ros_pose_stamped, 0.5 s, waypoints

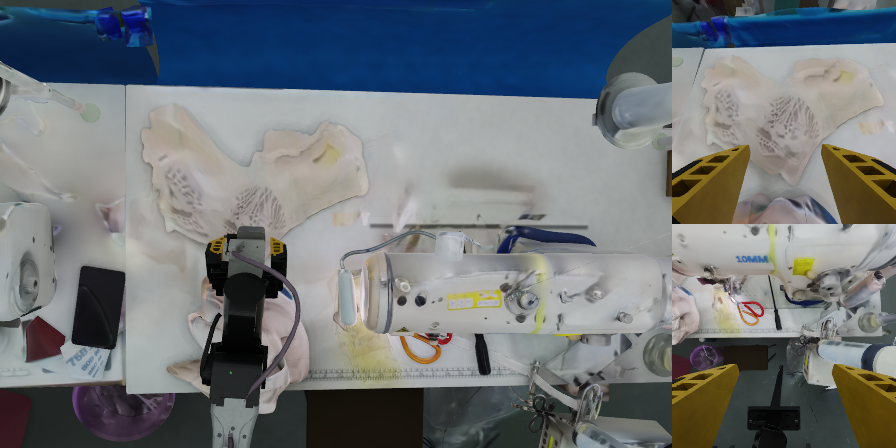R 274 -278 304, 48 0 -88, 0 -100 0, 94. L 602 186 98, 70 -2 -71, -2 -100 1, 71. Camera 677 148 1107, -4 -11 -99, 1 -99 11
right_pose: {position: {x: 0.2744, y: -0.2776, z: 0.3042}, orientation: {x: 0.968, y: -0.001, z: 0.249, w: 0.001}}
right_gripper: {position: 0.0940}
left_pose: {position: {x: 0.6025, y: 0.1864, z: 0.0975}, orientation: {x: 0.926, y: -0.006, z: 0.378, w: 0.006}}
left_gripper: {position: 0.0713}

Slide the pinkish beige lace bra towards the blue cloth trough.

right_pose: {position: {x: 0.2744, y: -0.2776, z: 0.3043}, orientation: {x: 0.968, y: -0.002, z: 0.250, w: 0.001}}
left_pose: {position: {x: 0.6087, y: 0.1712, z: 0.1041}, orientation: {x: 0.921, y: -0.001, z: 0.389, w: 0.003}}
left_gripper: {position: 0.0703}
